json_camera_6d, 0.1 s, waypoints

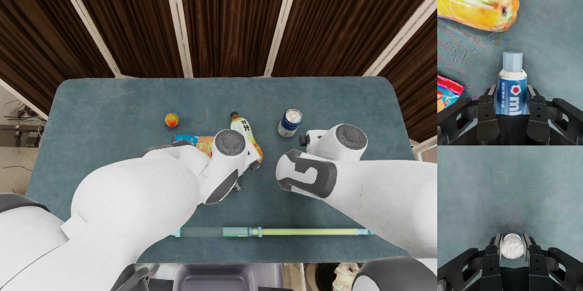R 289 99 847, -1 36 93, 100 0 1, 27. L 33 113 850, 2 37 93, 50 80 -33, 38. Camera 859, -1 -38 -93
{"right": {"position": [0.289, 0.099, 0.847], "rotation": [-0.005, -0.931, 0.364, 1.000, -0.002, 0.010], "gripper": 0.027}, "left": {"position": [0.033, 0.113, 0.850], "rotation": [0.867, -0.469, 0.167, 0.497, 0.803, -0.329], "gripper": 0.038}}

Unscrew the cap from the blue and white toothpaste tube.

{"right": {"position": [0.288, 0.099, 0.858], "rotation": [-0.006, -0.927, 0.374, 1.000, -0.005, 0.004], "gripper": 0.000}, "left": {"position": [0.031, 0.115, 0.857], "rotation": [0.867, -0.466, 0.179, 0.499, 0.802, -0.328], "gripper": 0.000}}
